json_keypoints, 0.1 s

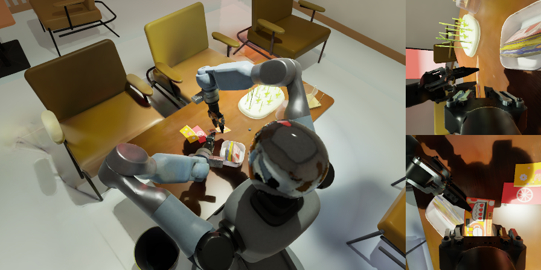R 478 -213 114, -31 -7 -95, 95 -8 -30, 57. L 461 -167 121, 56 -74 -38, -29 26 -92, 20. Camera -105 327 1098, 49 -36 -79, -59 -81 1
{"right": {"points": [515.3, -204.4, 228.2, 441.5, -210.1, 126.1, 514.8, -216.1, 102.7]}, "left": {"points": [394.0, -78.9, 166.4, 455.3, -162.2, 102.4, 466.6, -172.5, 139.1]}}

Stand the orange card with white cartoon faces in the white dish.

{"right": {"points": [515.2, -204.2, 228.1, 444.8, -210.2, 125.0, 511.4, -215.7, 103.6]}, "left": {"points": [394.3, -79.1, 165.9, 458.8, -165.3, 111.8, 464.4, -170.4, 130.4]}}
